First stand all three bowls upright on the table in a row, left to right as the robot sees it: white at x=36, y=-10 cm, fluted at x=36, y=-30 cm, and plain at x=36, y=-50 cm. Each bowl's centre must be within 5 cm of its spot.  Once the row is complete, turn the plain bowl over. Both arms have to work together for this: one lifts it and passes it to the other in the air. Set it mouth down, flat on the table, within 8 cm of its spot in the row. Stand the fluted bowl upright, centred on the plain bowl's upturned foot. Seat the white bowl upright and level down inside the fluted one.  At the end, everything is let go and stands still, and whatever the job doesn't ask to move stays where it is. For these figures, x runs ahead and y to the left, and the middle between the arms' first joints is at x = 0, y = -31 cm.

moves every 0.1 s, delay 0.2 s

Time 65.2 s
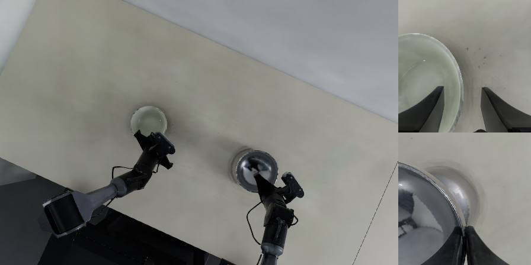C588 R557801209506597522554515417005 L469821251519584552564529429021

L503498501
L503498501
L503498501
R500500500500500500526 L503490501
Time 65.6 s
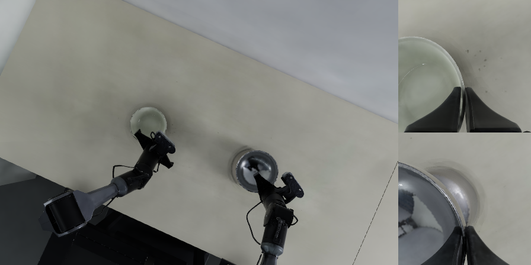C588 R557801209506597522554515417005 L470821251519583552565529430004

R500500500500500500526 L503484501
R500500500500500500517 L502480500
L500482501
L499483502
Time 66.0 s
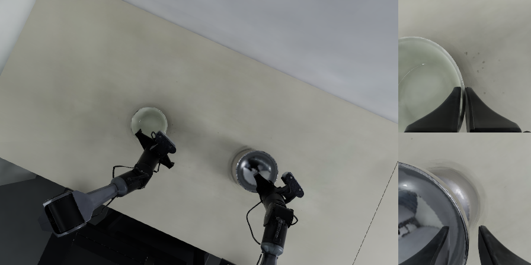C588 R557801209506597522554515417029 L471819251520584551564528429004

L499484502
L499484502
L499484501
L499484501
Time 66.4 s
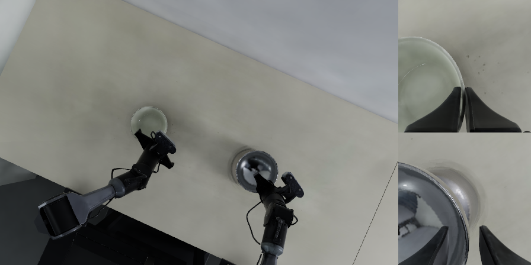C588 R557801209506597522554515417029 L471815251520583551564529429004

L499484501
L499486501
L500489501
L500492501
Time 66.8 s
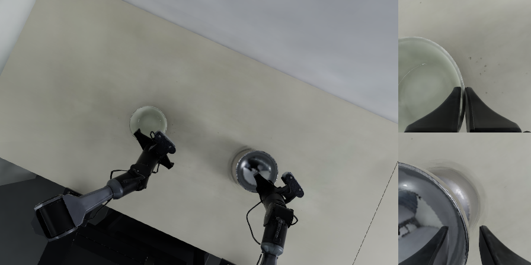C588 R557801209506597522554515417029 L470812251520583552565529429004

L500493501
L499493501
L499493501
L500494501
